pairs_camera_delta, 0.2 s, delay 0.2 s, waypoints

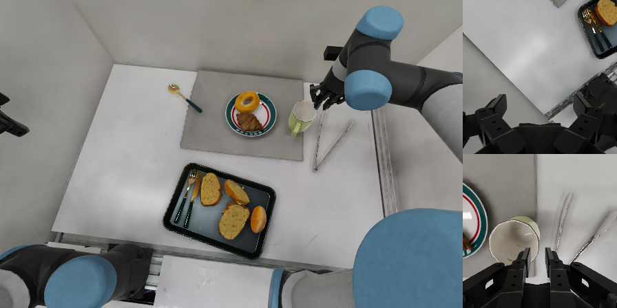R 292 -159 688, 0 34 94, 99 10 -3, 20. L -416 -73 406, 0 35 94, 68 69 -26, 85. Camera 765, 0 -34 -94

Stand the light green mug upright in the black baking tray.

R: position x=-1 y=+3 z=+13 rotation rx=+0.1 ry=-0.1 rz=-0.1 grip=+8 | L: position x=+0 y=+0 z=+0
